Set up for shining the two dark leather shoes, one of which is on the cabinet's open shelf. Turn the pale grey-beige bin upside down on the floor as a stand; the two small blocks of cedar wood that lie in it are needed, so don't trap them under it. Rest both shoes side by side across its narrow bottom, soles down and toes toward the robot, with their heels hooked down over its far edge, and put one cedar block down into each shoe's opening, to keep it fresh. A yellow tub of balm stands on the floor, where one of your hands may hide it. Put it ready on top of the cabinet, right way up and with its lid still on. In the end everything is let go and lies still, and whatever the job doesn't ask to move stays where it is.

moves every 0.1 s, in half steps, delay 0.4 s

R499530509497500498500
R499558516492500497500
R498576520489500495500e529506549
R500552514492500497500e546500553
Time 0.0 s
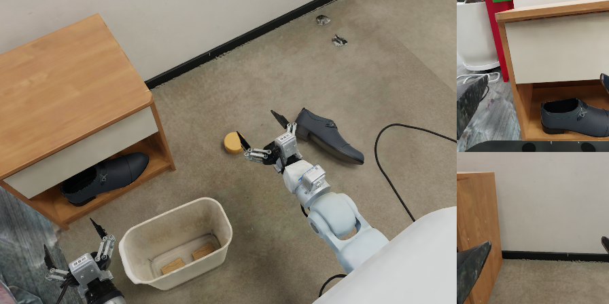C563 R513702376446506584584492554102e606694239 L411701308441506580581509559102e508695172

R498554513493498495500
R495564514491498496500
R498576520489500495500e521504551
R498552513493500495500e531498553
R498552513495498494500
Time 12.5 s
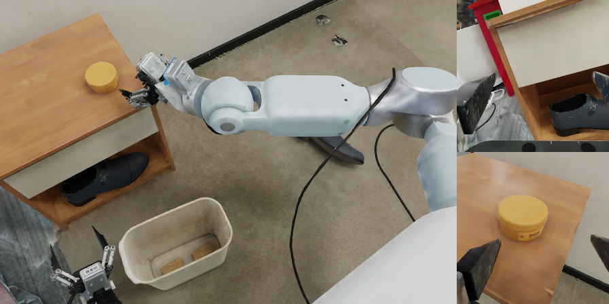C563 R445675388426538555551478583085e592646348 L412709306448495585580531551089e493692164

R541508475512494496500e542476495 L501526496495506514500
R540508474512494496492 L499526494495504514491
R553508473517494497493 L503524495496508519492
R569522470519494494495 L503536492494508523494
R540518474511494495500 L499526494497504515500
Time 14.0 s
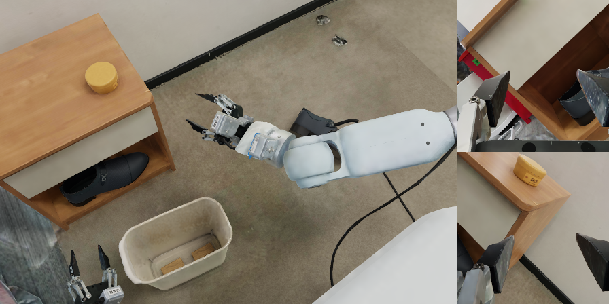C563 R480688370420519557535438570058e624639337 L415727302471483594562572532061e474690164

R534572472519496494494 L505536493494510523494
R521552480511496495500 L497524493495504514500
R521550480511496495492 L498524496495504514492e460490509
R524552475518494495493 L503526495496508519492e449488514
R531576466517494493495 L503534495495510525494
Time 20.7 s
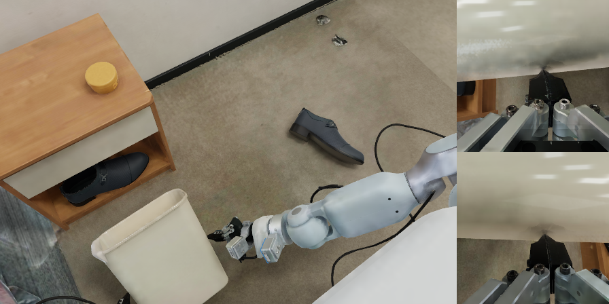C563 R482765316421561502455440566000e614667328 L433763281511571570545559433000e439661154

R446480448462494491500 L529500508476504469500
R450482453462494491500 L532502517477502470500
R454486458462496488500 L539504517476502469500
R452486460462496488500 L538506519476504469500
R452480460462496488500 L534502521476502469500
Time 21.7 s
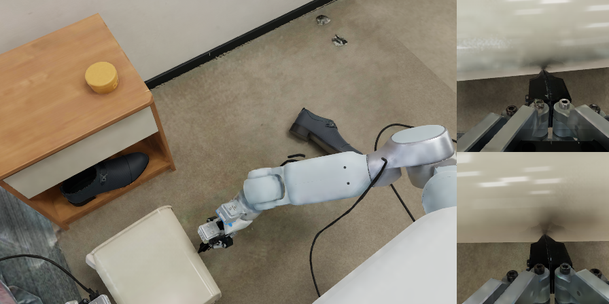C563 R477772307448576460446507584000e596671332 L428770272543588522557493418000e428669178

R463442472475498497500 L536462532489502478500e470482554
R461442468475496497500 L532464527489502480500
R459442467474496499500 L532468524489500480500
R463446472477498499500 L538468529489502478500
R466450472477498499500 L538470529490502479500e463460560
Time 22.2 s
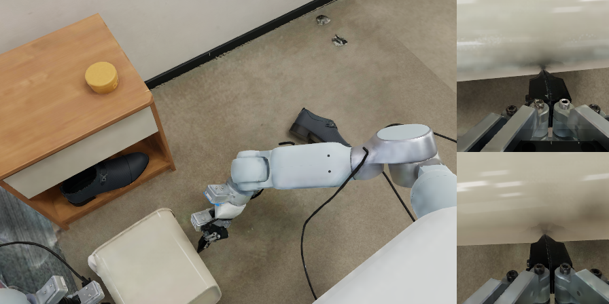C563 R478768307457573447450530581000e589671334 L428765272554584507555470422000e423669192

R465448463476498500500 L535470524490502483500
R467446453476498500500 L535472512490502483500
R474448450477496499500 L544468511491502482500e474456545
R479448439477496501500 L549470500491502482500
R485448431477498501500 L551470494490502483500
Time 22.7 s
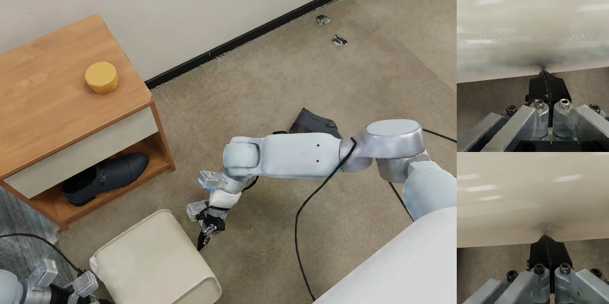C563 R478764306463568437455546576000e584670335 L429760271563578495552453428000e416661202

R495448419476496500500 L561470486491500482500
R499446417477496501500 L563468486493500483500
R489454434483496503500 L555472501499502484500
R490458440485496504500 L553474508500502486500
R492456441484498506500e503492507 L553472505500502486500
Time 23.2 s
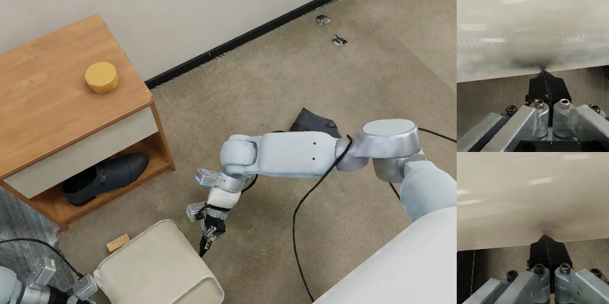C563 R482760299468562428460559570000e584670335 L434757263569571486548440436000e411653206

R494456438484498506500e504490508 L555474501500502486500e492482504
R486462454490496508500 L547476516504500488500
R482460459490496508500 L542476517505500489500
R484460460488498506500 L540476516504500488500
R487462459488498506500 L541478514502500487500e494486515
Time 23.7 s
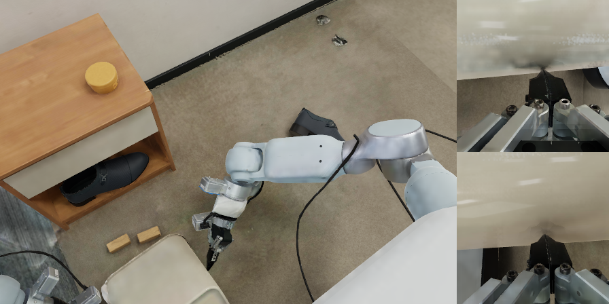C563 R487758291470558425462565566000e587670335 L438755256572567481545434440000e409649205

R488464460488498506500e493488510 L540480513502500487500e492482519
R485464463488498506500e488486514 L532482517504502491500
R488468472493496507500 L531482519506502492500
R491470474494498505500 L530482516504500491500
R488470475493498507500 L527482514504500491500
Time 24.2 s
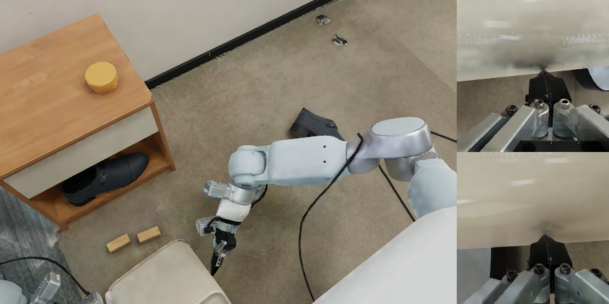C563 R489756288470556422463568563000e588668336 L440754252574564480544431442000e408646205

R486472478493498507500 L526484515503500492500e495486514
R485474480494498505500e491494506 L525486517505500493500e495488514
R484476481494498505500e491494506 L524486519505500493500
R481478485495498507500 L524488521505500493500
R481478485495500507500 L524488519505500493500
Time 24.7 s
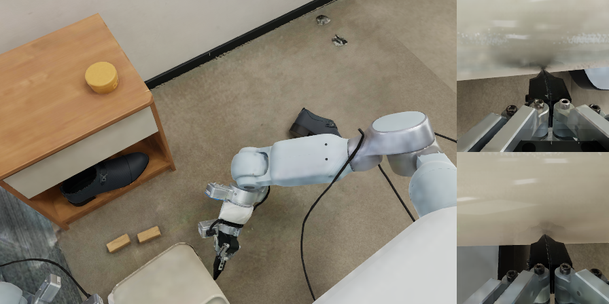C563 R491755287471555422462569562000e589666338 L441753252575563480543431442000e408644206

R481478485495500507500 L524488519505500493500
R483476483495500507500 L524488519505500493500
R481476482495500507500 L522488520505500493500
R481476482494498505500 L522488520505500493500
R480476484494498505500 L524488519503500492500
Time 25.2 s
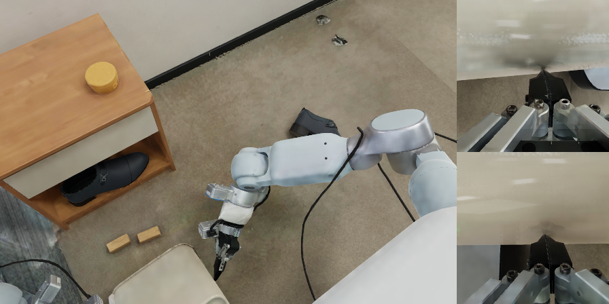C563 R491755286471555422462569562000e588666338 L441753252575563480543431441000e407643207

R480476484495500507500 L524488519503500492500
R481478485495500507500 L522488520505500493500
R483476483494498505500 L524488519505500493500
R483476483494498505500 L524488519505500493500
R480478484495500507500 L524488519505500493500
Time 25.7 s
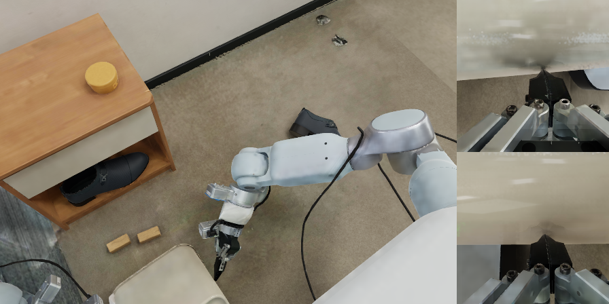C563 R491755286471555422462569562000e588666338 L441753252575563479542431441000e407643207

R480478484495500507500 L524488519505500493500
R491472489492498504500 L545482533501500491500
R501464496489498502500 L568476549500498490500
R515468510489500502500 L589474564499500487500
R523468516489500502500 L599472571500502486500
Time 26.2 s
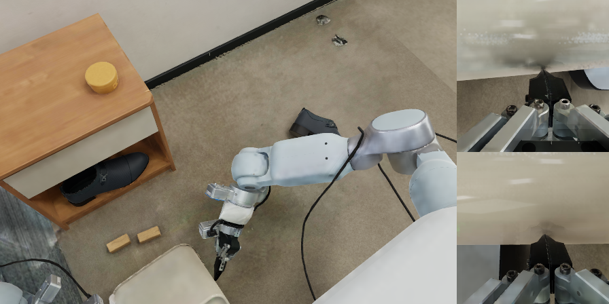C563 R491755286471555422462569562000e589665338 L441753252575563480542431441000e407643208

R526466515489500505500e514476512 L603472576501502484500e505504557
R503466502490500508500e501480513 L582472561505500486500e503496546
R503464502488498506500 L583472560502500487500
R517462507485498507500 L595472566500500486500
R528466522488500506500 L610470576501500484500
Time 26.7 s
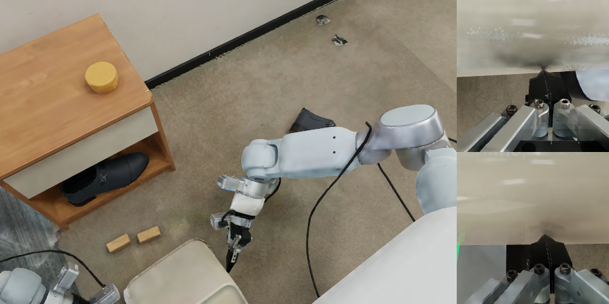C563 R502754293473553420466573560000e593662339 L452753259576561476542427446000e408645213

R509470508491500506500 L590470563503500485500
R507472507491500506500 L588470559501500484500
R518472513488498506500 L595472566501498484500e516510557
R530476523488500504500e502484508 L609470575501500481500e521510568
R526480523489500505500e494488508 L599476568501500484500
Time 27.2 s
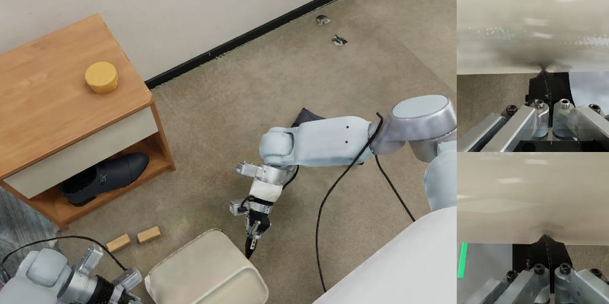C563 R514753301474550417468576556000e598657341 L463753267576559474541424449000e410646223

R523484523489500505500 L592482564500500486500
R506484512490502508500 L575482550500498486500
R502496511493502507500 L561488542502498487500
R504504508491500506500 L552498538502498487500e522512539
R497514508494500505500 L536508529505500489500e522510539
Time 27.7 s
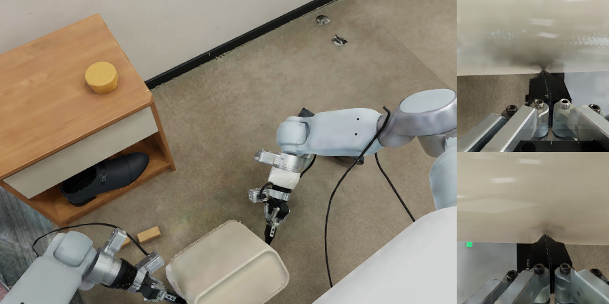C563 R527753308476547415469580552000e599655342 L476754275578555472538421451000e413649232

R487520505497500505500e464514502 L515514520505500493500
R472510512500500507500e463504508 L497506529507498497500
R468502529504500508500 L493498539508498498500
R460500540509500511500 L486498551511498502500
R458500539509500511500 L483498556512498504500
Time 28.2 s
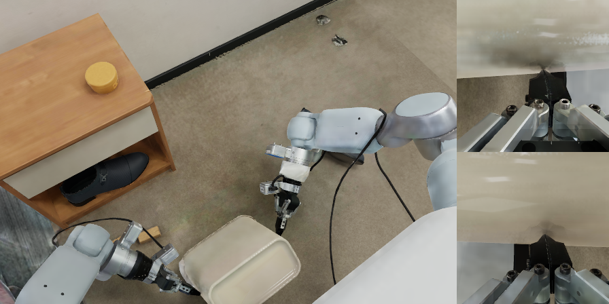C563 R531758313475544414468580551000e596657342 L480759280580553472535420451000e418653240

R459502538509500508500 L484502552512500504500
R459504535509500508500 L486504549512500504500
R464506531507500507500 L489506544511500502500
R467506526504500508500e463500504 L493506539509500501500e512496525
R475502515503500507500e471496504 L501500527e508494523
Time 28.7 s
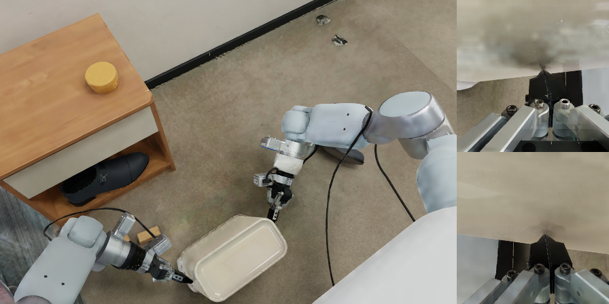C563 R525760323472550418464574557000e589657343 L474760290578558477539426445000e420653244

R482502509 L502500521506500499500
R482502509502500504500 L504502519
R482500505 L504500515
R491498503 L505498506
R498496503 L501496498
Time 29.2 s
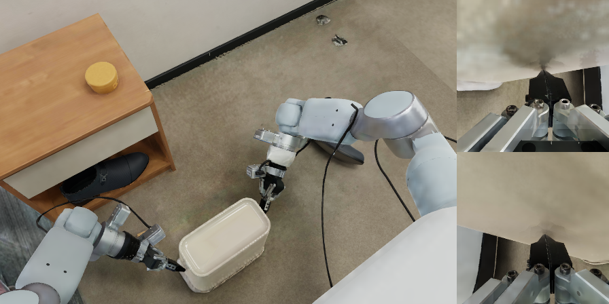C563 R521762329471552420461570560000e584658343 L471762295576561479540430441000e422653248

R502496504 L498496496e494490501
R507496505 L495498494e493488500
R510498507e494490505 L488500492
R508498506e493490507 L493500495
R508500506
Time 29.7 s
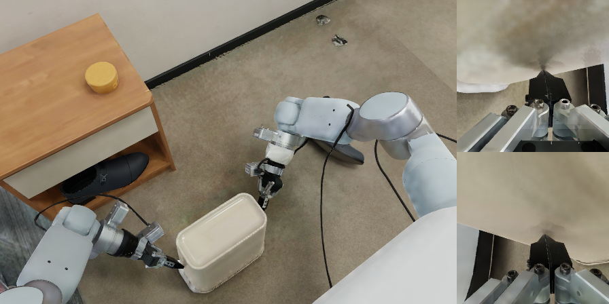C563 R521763331470552420460569560000e582658343 L470762297577561481540430440000e423653249

hold
hold
hold
hold
hold
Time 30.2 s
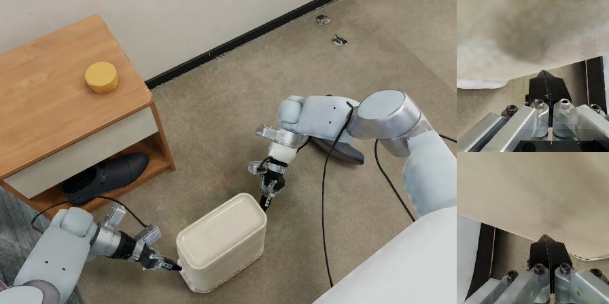C563 R522763331470552420460569560000e581657344 L468763296577561480540430440000e421650247

hold
L472490491503500507514
L448480481506500512506
L431472477507500515500
L461480485504502508500
L462484498504502508500
L446484504506502512500
L424480508508502513500
L455486505504502508500
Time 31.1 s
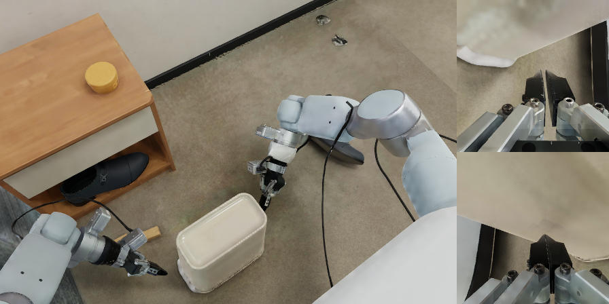C563 R522762331470552420460569560000e581657344 L457759292572567483545436438004e416644243

L464496524505500511506
L457500541505500513506
L450496551508502513505
L451498554509502516500
L449500557507500517500
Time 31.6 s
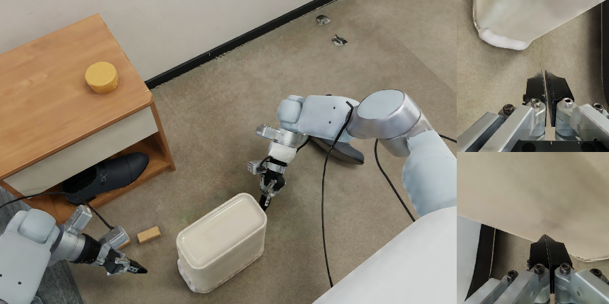C563 R522762331470552420460569560000e581657344 L445756294566574486550443435004e413639242

L461498549508500513500
L460500548509500516505
L454502553509502518505
L472498541506502512500
L469498537506500512500
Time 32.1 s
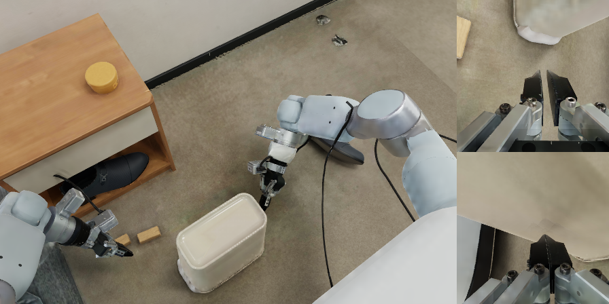C563 R522762331470552420460569560000e581657344 L433756307555583491556455431008e416638248

L459502542509500518500
L458498554511502522505
L460498550511502520505
L468500543509502518506
L466500539510502521500
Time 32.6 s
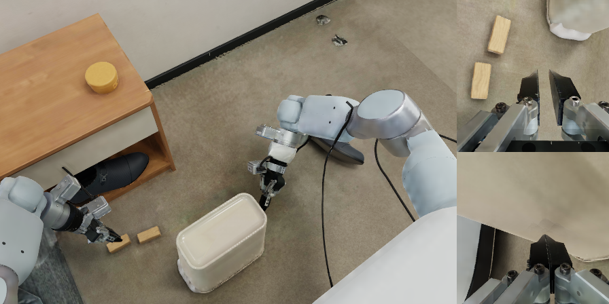C563 R522762331470552420460569560000e581657344 L425756317545589496561467428011e418636251

L471498538510502521500
L477498537511504520500
L479498534511504520505
L480498532511502520505
L481498528509502518506
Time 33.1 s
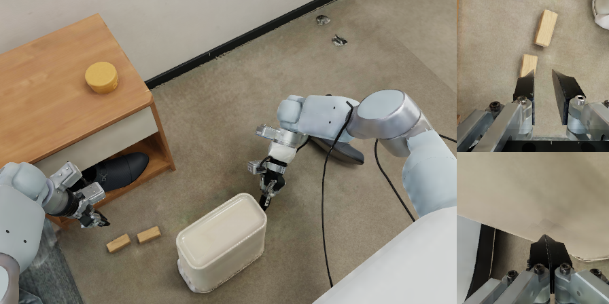C563 R522762331470552420460569560000e581657344 L414756329526596506564487425018e418633254

L483498525509502518500
L486496524511502520505
L487496523511502520500
L491498520509504518505
L491498520508504520500
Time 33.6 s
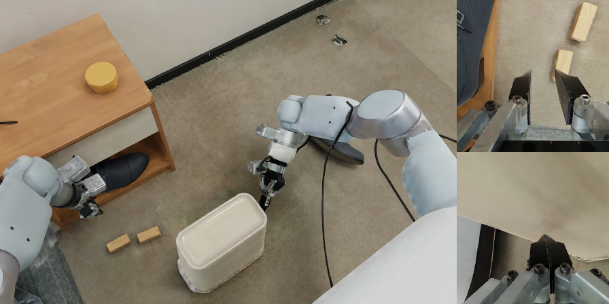C563 R522762331470552420460569560000e581657344 L409756336511598514564503424024e417630254

L491498520510502521500
L492498519511502520500
L495500514509502518505
L494498515509502518505
L497498515511504520506
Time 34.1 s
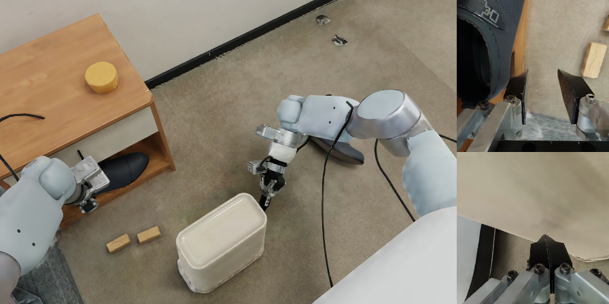C563 R522762331470552420460569560000e581657344 L404755343491597524561524424029e416628253

L496500512509504518500
L503504502505502511500
L501502506506502512500
L496500509509502516500
L499502509509502518505
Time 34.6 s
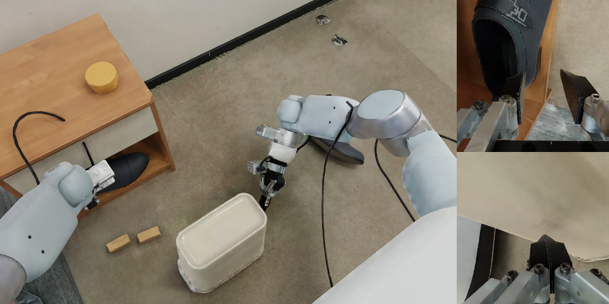C563 R522762331470552420460569560000e581657344 L401754346477592532555539426035e416628252

L500502510511502520505
L505502506505502511500e505500511
L509504501e505492511
L501496506
L499496504
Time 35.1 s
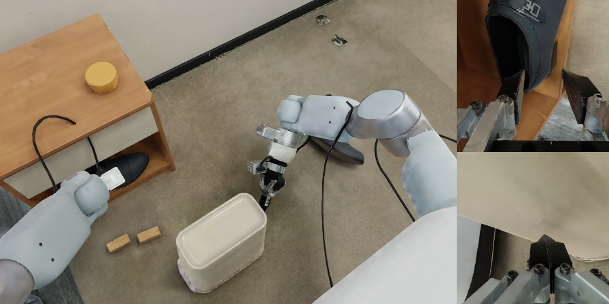C563 R522762331470552420460569560000e581657344 L399754349463585539548553430039e416629251

L501498503
L502498504
hold
hold
hold
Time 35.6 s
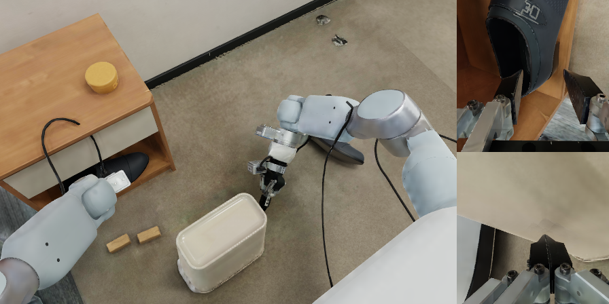C563 R522762331470552420460569560000e581657344 L400754349463584539547553429040e417630253

hold
L489518516500502500500
L476536535500504500500
L472548529
L473548518
L479548512
L484550513
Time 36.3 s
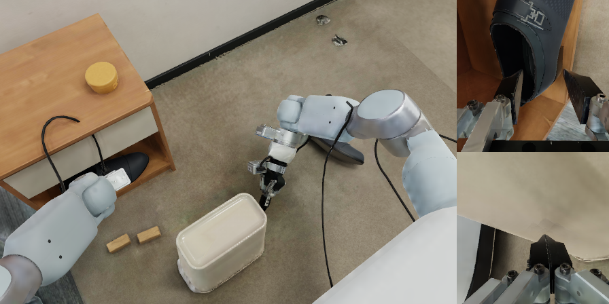C563 R522762331470552420460569560000e581657344 L399757353465584540546553428040e419632255

L489530502500500500494
L498510489500500500494
L500498486499500502489
L508498488500500500491
L510498490500500500487
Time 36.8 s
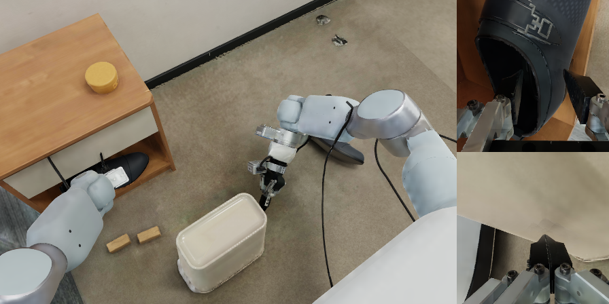C563 R522762331470552420460569560000e581657344 L395768357464584540545553429038e425640260

L510500485498500499491
L512502486498502499488
L512502486500502500491
L513504485500500500489
L513504485498500499491
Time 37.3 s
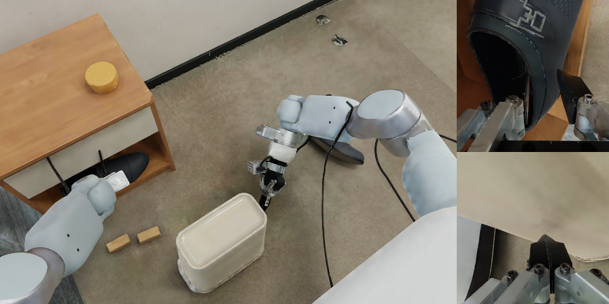C563 R522762331470552420460569560000e581657344 L396766354463584540545554429023e423640259

L513502485499500497484
L515502486499500497485
L524490473498502499491e485474490
L527476461500500500494e476460481
L535470449495502497494
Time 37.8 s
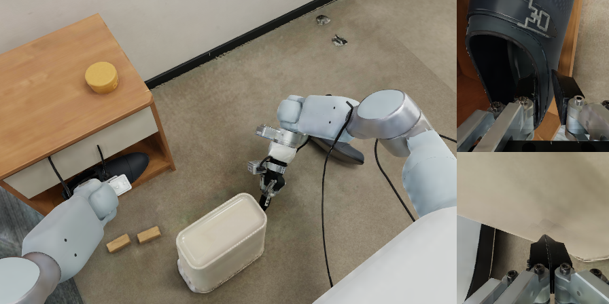C563 R522762331470552420460569560000e581657344 L397766351463584540545554429011e421638256

L543472445488502492494
L538476456488502492494
L534474458487502491494
L535472449485500490495
L532470450485500490495e494440501
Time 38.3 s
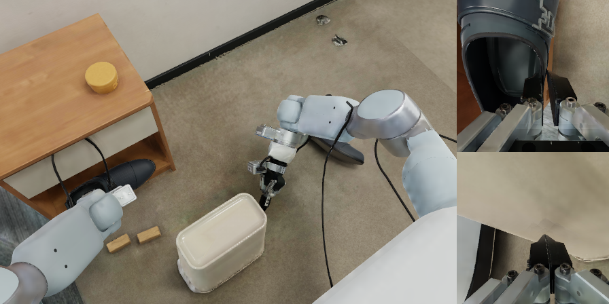C563 R522762331470552420460569560000e581657344 L405763340466587535547548426007e417631252

L537450450482500487495e499420504
L534426448477502487496
L523402470477502484496
L513394482477500484496
L501388498479500485496e529402518
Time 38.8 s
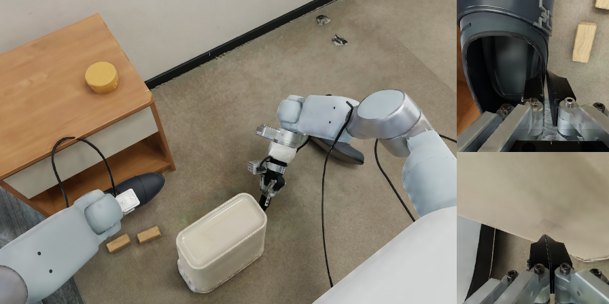C563 R522762331470552420460569560000e581657344 L415754324476595519551529419005e415615251

L499386502479500485496e536408522
L488428506489500495496
L486472510
L498502499
hold
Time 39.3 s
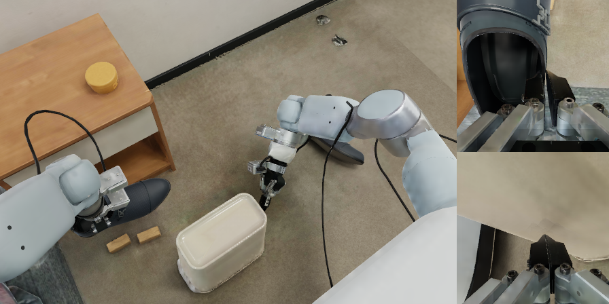C563 R522762331470552420460569560000e581657344 L419730319491600499553504416005e418598252

hold
hold
hold
R522492518504506498514 L511480502497516498498
R544482535507512497507 L519458501495532494498
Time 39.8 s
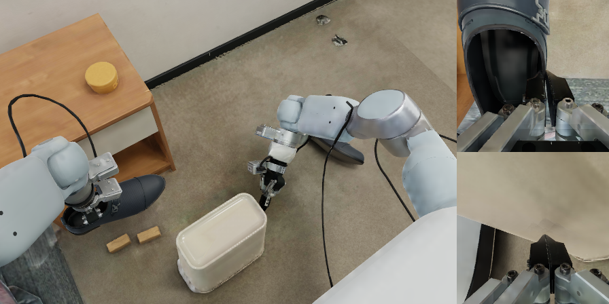C563 R522762332469552420461569561001e585655344 L419728319491600498552503415004e420591253

R559476548509516497508 L519444504496538495498
R555476543509516497500 L516446501495536497498
R530484520504508498500 L512470501497522498498
R531486522504508498505 L511468502497522498498
R541484533507512497505 L514458497496532495498
R558482553511518495508 L522446503496536495498
R552484551508518496506 L523448501496536495498
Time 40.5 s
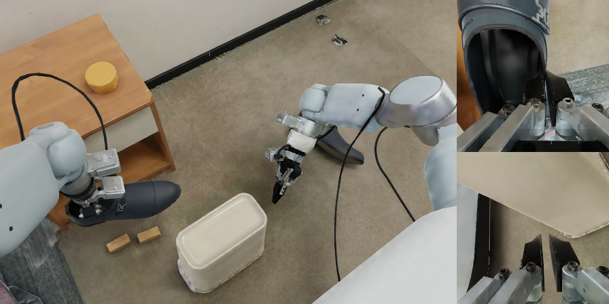C563 R533758341462558428469566569009e596648346 L424718320495600496529498404004e423585253

R545488551508516496508 L531452504495538494498e505484493
R546494556509516497506 L532456503495538494498e502490494
R546496563509516497508 L543464505496536492498
R547502566511518495506 L544468504496536495498
R528502541507510497500 L529482503497522498498
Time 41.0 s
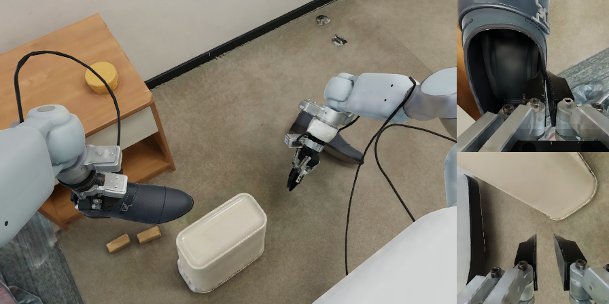C563 R545754353455564438481561577020e607642345 L430706319499600492493492401004e426579253

R529506539505510496506 L530488502497522498498
R532508549507514497505 L542490500496530495498e500510507
R543510564509518497508 L558494501496538492498e501514513
R547510566511518495506 L559502502494538491498
R544508567509516494508 L556508500493538493498
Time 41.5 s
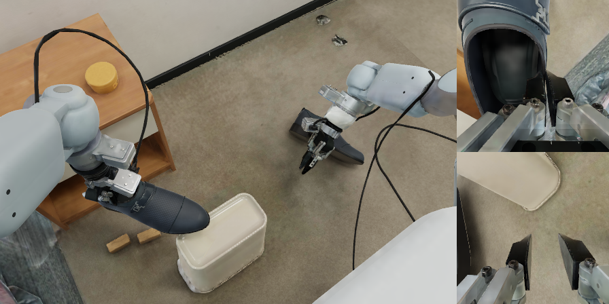C563 R553755366450569447492557582029e611641344 L439701320500599488467489406004e428578254

R542508566509516494506 L555510501495538494498
R538510558509518497508 L553510500495536494498
R536510554509518497506 L556512500495536494498e505528525
R536508549509516494508 L553516500495538494498e502536526
R534506550509516494506 L554520499494536491498
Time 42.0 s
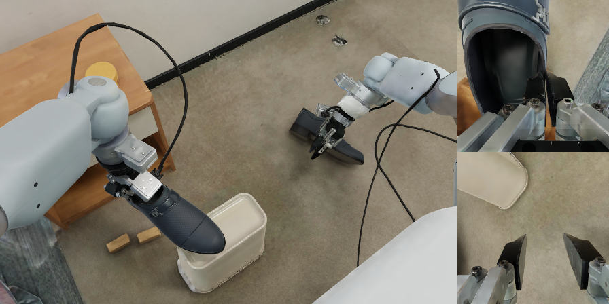C563 R563757381446575461506550586041e611642343 L453702320501598483437488423004e430581259

R530504545509518497508 L538528497496520495498
R532506542511518495506 L522536496
R529506535508518496508 L510540492e485542504
R521504529507516497506 L508542488e482546502
R521506526508516496508 L509532487
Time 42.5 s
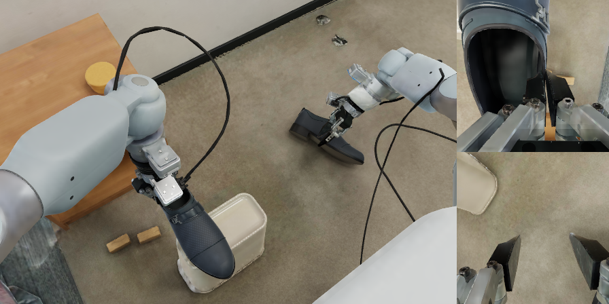C563 R570758393444579475520542588052e613643342 L465707320501598479419488443004e431587265

R522504528508516496506 L511518488
R516502523508516496508 L507512490
R516504523509516497506 L505512489
R514502519508514498509 L503514492e489520498
R510502517507516497506 L501514496e489524498
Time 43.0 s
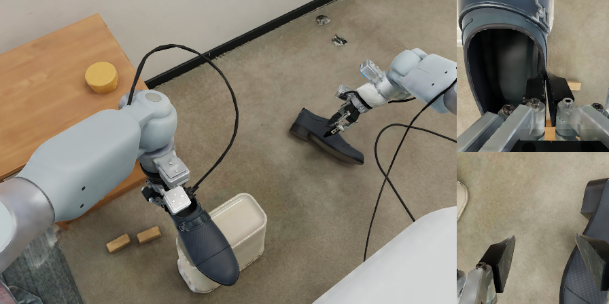C563 R575759401444582488533535588062e618641340 L466714318501598478419488443004e430593266

R511502515508516496508 L502508497500500500514
R513502514508516496506 L500502500500500500507
R508502513507516497508 L498500499500500500517
R508502510507514497506 L498502499500500500512
R509502508508514496508 L498486499500500500510
